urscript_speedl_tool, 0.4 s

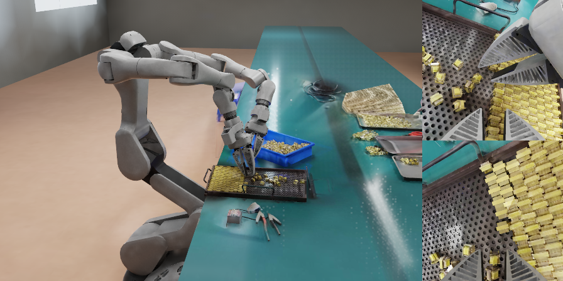R 159 761 1694, 32 92 -23, -83 39 41, 25. L 168 728 1786, -26 76 -60, -95 -32 0, 24. Camera 815, 0 34 94, 100 0 0

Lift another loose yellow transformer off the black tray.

speedl(in_tool([0.000, 0.002, 0.010, 0.00, 0.00, 0.01]), a=5) # right
rq_move(203) # right
speedl(in_tool([-0.001, 0.002, 0.001, 0.00, 0.00, 0.01]), a=5) # left
rq_move(205) # left
